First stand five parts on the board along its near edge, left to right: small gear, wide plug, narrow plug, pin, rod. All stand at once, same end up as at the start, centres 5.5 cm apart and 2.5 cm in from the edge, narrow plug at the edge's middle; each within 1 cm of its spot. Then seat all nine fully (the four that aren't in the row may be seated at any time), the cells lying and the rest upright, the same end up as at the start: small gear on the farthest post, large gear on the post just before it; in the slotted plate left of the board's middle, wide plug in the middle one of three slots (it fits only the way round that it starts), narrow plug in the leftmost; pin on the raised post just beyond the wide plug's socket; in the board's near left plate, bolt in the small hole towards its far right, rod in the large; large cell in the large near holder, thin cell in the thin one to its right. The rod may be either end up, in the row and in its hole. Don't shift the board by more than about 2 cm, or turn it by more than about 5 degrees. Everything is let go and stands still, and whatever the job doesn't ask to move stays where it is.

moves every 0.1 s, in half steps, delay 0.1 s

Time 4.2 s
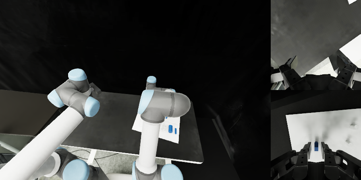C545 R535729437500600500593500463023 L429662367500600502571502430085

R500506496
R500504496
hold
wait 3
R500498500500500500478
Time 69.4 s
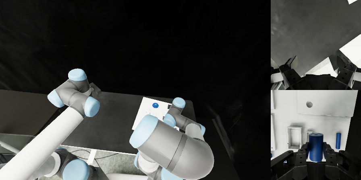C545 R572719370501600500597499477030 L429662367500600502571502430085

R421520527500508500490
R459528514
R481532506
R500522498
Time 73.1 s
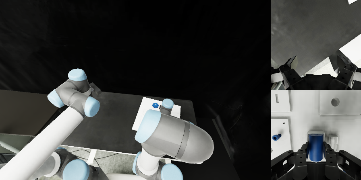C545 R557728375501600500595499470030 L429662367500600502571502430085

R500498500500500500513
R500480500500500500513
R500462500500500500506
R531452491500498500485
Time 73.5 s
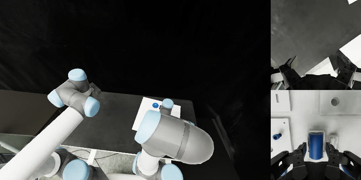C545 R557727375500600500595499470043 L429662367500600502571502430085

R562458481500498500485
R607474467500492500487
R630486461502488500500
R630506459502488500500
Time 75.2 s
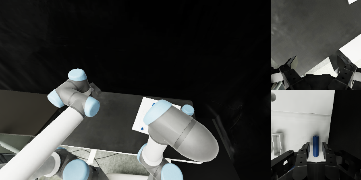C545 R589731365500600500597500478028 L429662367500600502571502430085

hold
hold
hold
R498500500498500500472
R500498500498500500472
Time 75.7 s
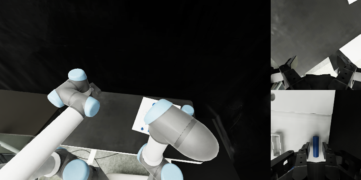C545 R589731365500600500597500478028 L429662367500600502571502430085

R500498500500500500474
R500498500500500500488
R500480500500500500487
R500462500500500500487
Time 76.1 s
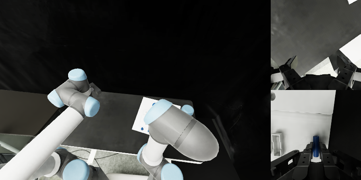C545 R589731365500600500597500478013 L429662367500600502571502430085

R502444502
R504442502
R504460502
R504480502
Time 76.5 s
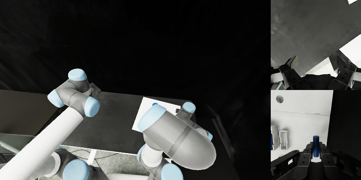C545 R588723364500600499597500478013 L429662367500600502571502430085

R504496502
R504496502
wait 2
R483498507
R463498511
R424500521500508500490
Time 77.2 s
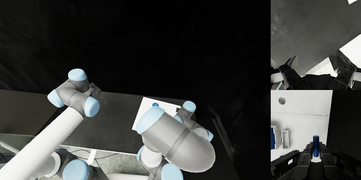C545 R587722365500600500597500478013 L429662367500600502571502430085

R397502527500514500490
R397516527500514500490
R416526521500508500490
R455534510
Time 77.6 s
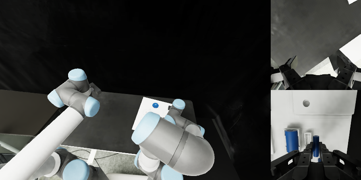C545 R571723370500600500596500471013 L429662367500600502571502430085

R478534502
R496522498
R496512498
R498504498
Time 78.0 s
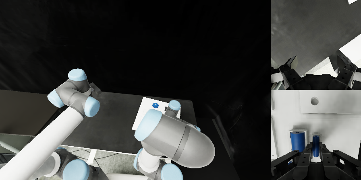C545 R567727371500600500595500470013 L429662367500600502571502430085

R498504498
R498502498
R496504498
R498504498
R498502498
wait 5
R498502498
R498504498
R498506498
R498508498
R498508498
R500504500
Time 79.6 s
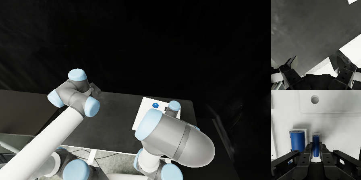C545 R567728370500600500595500470013 L429662367500600502571502430085

R500502500
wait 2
R500504500
R500506500
R500504500
hold
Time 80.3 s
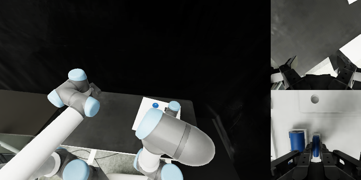C545 R567729371500600500595500470013 L429662367500600502571502430085

hold
hold
R500500500500500500514
R500500500500500500506
R500482498500500500506
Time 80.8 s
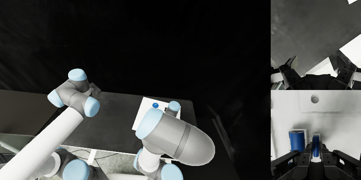C545 R567729370500600500595500470017 L429662367500600502571502430085

R500464498
R506434474500500498511
R512418451500500498511
R521434420502500498510
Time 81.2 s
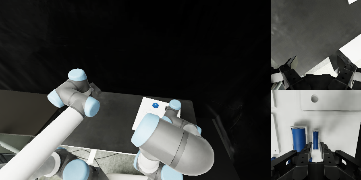C545 R567722368500600499595500470025 L429662367500600502571502430085

R524466408
R519504427
R512518459
R503516486
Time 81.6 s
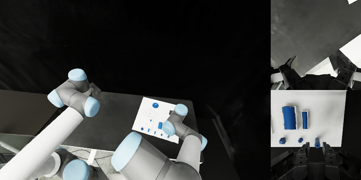C545 R571716354501600500595500470030 L429662367500600502571502430085

R503506494
hold
hold
hold
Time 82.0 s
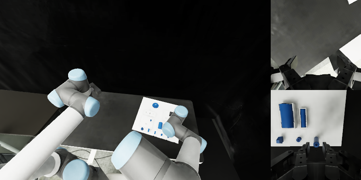C545 R571718353500600500595500470030 L429662367500600502571502430085

R490484503
R475468508
R428462524
R390468536
R357484545
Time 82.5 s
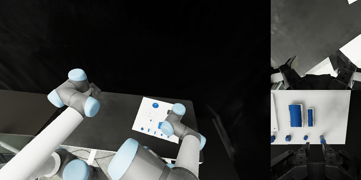C545 R563713355500600500595500470030 L429662367500600502571502430085

R351494547
R347510547
R349518549
R370542541
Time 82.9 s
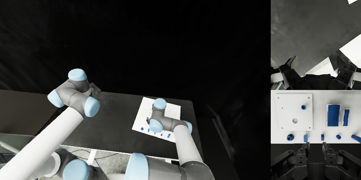C545 R536713363500600500595500470030 L429662367500600502571502430085

R392558537
R438562521
R469552511
R494528501
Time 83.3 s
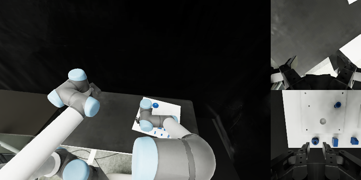C545 R519723369501600500595500470030 L429662367500600502571502430085

R498512500
hold
hold
R500510500
R500522500
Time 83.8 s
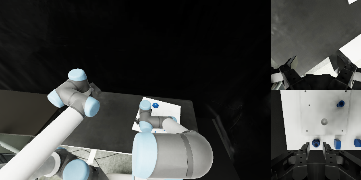C545 R519725369501600500595500470030 L429662367500600502571502430085

R500526498
R500522498
R500512498
R500508500
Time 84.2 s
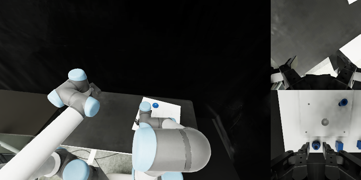C545 R519729369501600500595500470030 L429662367500600502571502430085

R500502498
hold
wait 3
R500500500498500500470
R500498500498500500470
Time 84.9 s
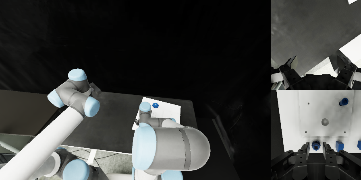C545 R519729369501600500595499470029 L429662367500600502571502430085

R500498500500500500472
R500498500500500500487
R500480502500500500487
R500462502500500500487
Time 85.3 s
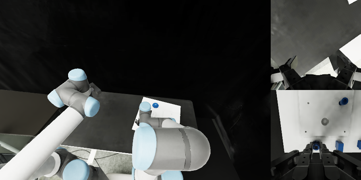C545 R519729368501600499595499470014 L429662367500600502571502430085

R500446502
R500444502
R500460504
R500480504
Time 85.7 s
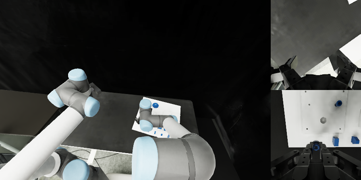C545 R519721368501600499595499470014 L429662367500600502571502430085

R500496504
R500496504
R500496504
R500496504
R500496504
R500496504
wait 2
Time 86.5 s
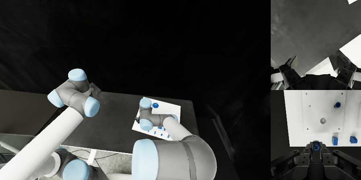C545 R519720369501600500595499470014 L429662367500600502571502430085

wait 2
R498516500
R498532500
R498548500
R500552498
R500542496
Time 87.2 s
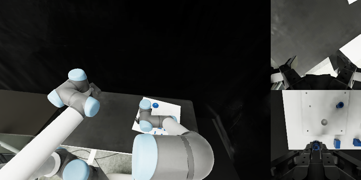C545 R519725369501600500595500470014 L429662367500600502571502430085

R500528496
R500514496
R500510496
R501506494
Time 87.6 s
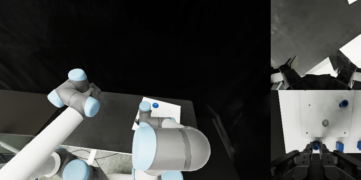C545 R519729369501600500595500470014 L429662367500600502571502430085

R500506496
R500506496
R500504496
R500504496
R500504496
R500504496
R500504496
R500504496
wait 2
R500502500500500500514
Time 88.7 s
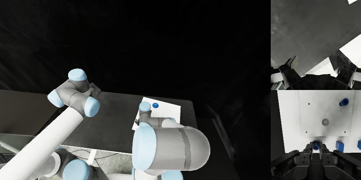C545 R519729369501600500595499470014 L429662367500600502571502430085

R500500500500500500514
R500482500500500500514
R500464498500500500505
R527432492
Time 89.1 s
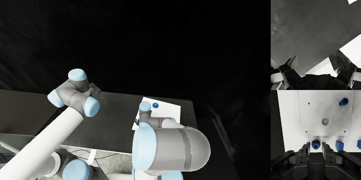C545 R519728369501600500595499470028 L429662367500600502571502430085

R551414487
R594418476
R615438468
R634464462
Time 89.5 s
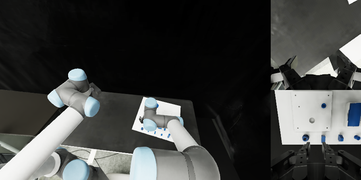C545 R529715365501600500595499470028 L429662367500600502571502430085

R636476460
R636492458
R638498458
R620514463
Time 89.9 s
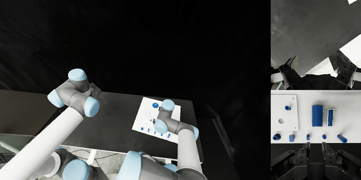C545 R554711358501600500595499470028 L429662367500600502571502430085

R603526469
R560536479
R531536489
R504522496
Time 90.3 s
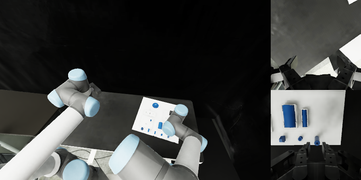C545 R571716353501600500595499470028 L429662367500600502571502430085

R502510500
hold
hold
hold
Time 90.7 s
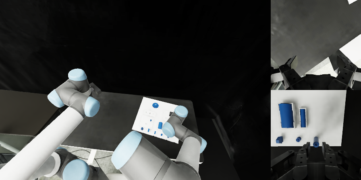C545 R571718353501600500595499470028 L429662367500600502571502430085

hold
R488482503
R475466508
R428462524
R390470536
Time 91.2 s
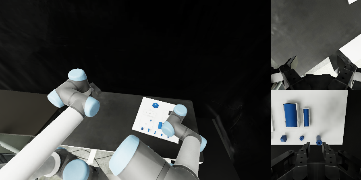C545 R568715353500600500595500470028 L429662367500600502571502430085

R355484545
R351492547
R349510549
R351518549
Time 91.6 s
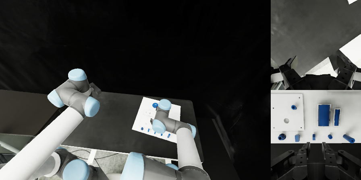C545 R543712361500600500595500470028 L429662367500600502571502430085

R372542541
R392558535
R438562521
R469552511
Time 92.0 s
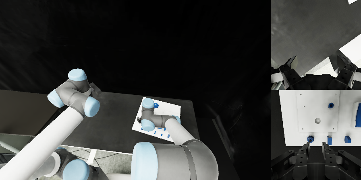C545 R521720368501600500595499470028 L429662367500600502571502430085

R496526504
R498512500
hold
hold
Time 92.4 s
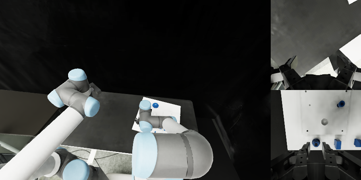C545 R519725369501600500595499470028 L429662367500600502571502430085

R500510500
R500522502
R500526500
R500524500
R500512498
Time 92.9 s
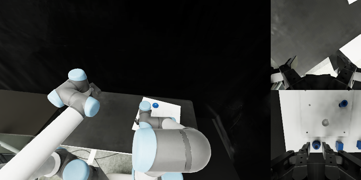C545 R519728369501600500595500470028 L429662367500600502571502430085

R500508498
hold
hold
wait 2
R500498500498500500473
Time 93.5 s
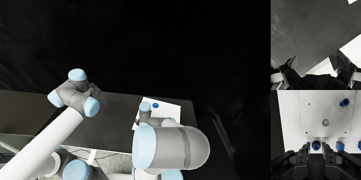C545 R519729369501600500595499470028 L429662367500600502571502430085

R500498500498500500473
R500496500500500500474
R500498500500500500487
R500480500500500500487
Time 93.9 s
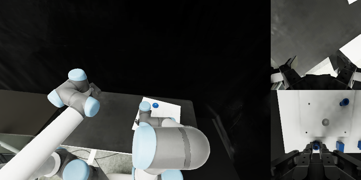C545 R519729369501600499595499470014 L429662367500600502571502430085

R500462502500500500487
R500444502
R500442504
R500460504
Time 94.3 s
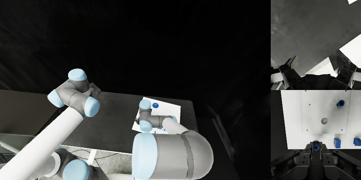C545 R519723369501600499595499470014 L429662367500600502571502430085

R500480504
R500496504
R500496504
R500496504
R500496502
R500496502
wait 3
R500514500
R500532500
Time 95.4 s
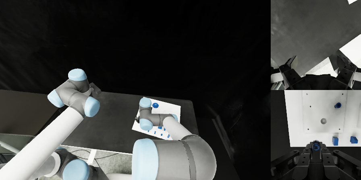C545 R519720369501600499595499470014 L429662367500600502571502430085

R500548498
R500550498
R500540498
R500526498
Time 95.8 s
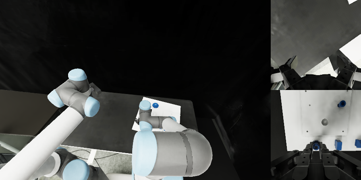C545 R519727369501600500595499470014 L429662367500600502571502430085

R500514496
R500508496
R500504496
R500504498
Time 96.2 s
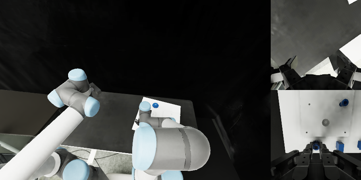C545 R519729369501600500595499470014 L429662367500600502571502430085

R500504498
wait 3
R500502498500500500514
R500502498500500500514
R500482498500500500514
R502464500500500500505
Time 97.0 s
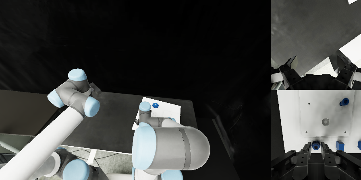C545 R519729369501600500595499470025 L429662367500600502571502430085

R527432492
R551414487
R593418474
R615438468
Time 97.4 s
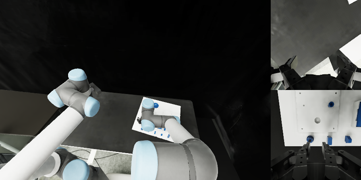C545 R524718367501600499595499470028 L429662367500600502571502430085

R636466460
R638478460
R638492458
R636498458
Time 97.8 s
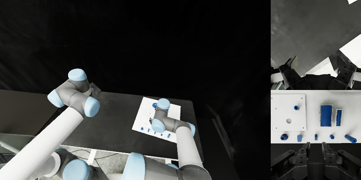C545 R548711360501600500595499470028 L429662367500600502571502430085

R618516460
R601528467
R560536479
R533536489
